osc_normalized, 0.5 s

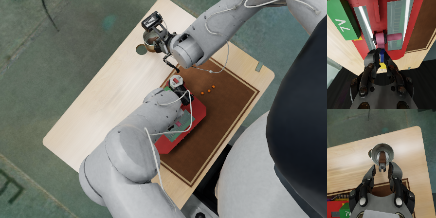R 502 -238 114, 63 -12 -77, -21 -98 -1, 35. L 302 0 118, -1 -1 -100, -97 23 0, 7. Camera 224 105 1109, 10 -14 -98, -80 -60 0

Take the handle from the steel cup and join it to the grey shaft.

[0.051, -0.010, -0.065, 0.000, 0.000, 0.000, 0.40, -0.002, -0.001, 0.000, 0.000, 0.000, 0.000, 1.00]
